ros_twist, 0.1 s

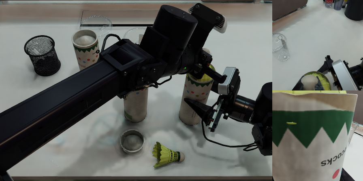R 425 -130 116, 46 89 -4, 89 -46 1, 64. L 423 -130 255, 60 -62 -51, -72 -70 1, 16. Camera -4 9 702, 59 1 -81, 1 -100 -1

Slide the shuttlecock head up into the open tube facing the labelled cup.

right_twist: {linear: {x: 0.000, y: 0.000, z: 0.000}, angular: {x: 0.00, y: 0.00, z: 0.00}}
right_gripper: {position: 0.023}
left_twist: {linear: {x: 0.000, y: -0.002, z: -0.093}, angular: {x: 0.00, y: 0.00, z: 0.00}}
left_gripper: {position: 0.000}
